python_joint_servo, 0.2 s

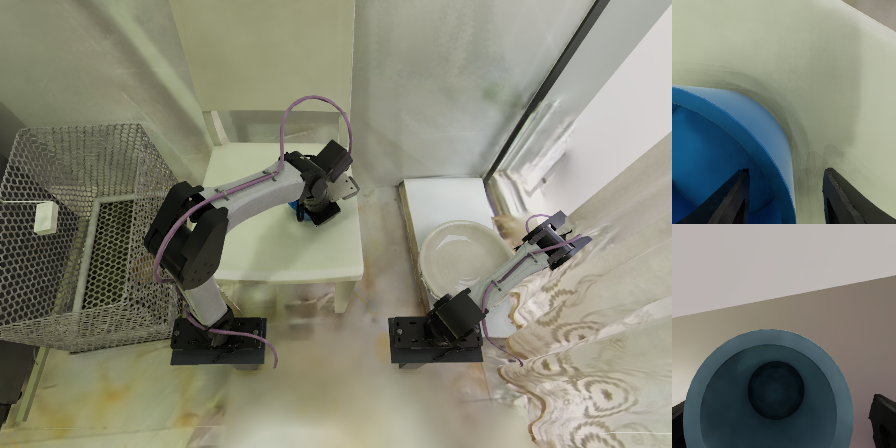R joints -56 176 98 15 26 39, 216 -699 50, -14 -58 -80, -98 20 2, 84. L joints -43 98 71 -48 -5 16, 279 15 427, 24 -11 -96, -83 -54 -15, 37. Camera -172 -3 1232, 46 -2 -89, -1 -100 2
right.servo_j([-0.978, 3.073, 1.703, 0.261, 0.454, 0.681])
right.gripper.move(0.084)
left.servo_j([-0.743, 1.719, 1.235, -0.830, -0.081, 0.279])
left.gripper.move(0.037)

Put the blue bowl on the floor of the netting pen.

right.servo_j([-0.980, 3.073, 1.718, 0.272, 0.448, 0.678])
left.servo_j([-0.746, 1.720, 1.217, -0.811, -0.081, 0.284])
left.gripper.move(0.038)
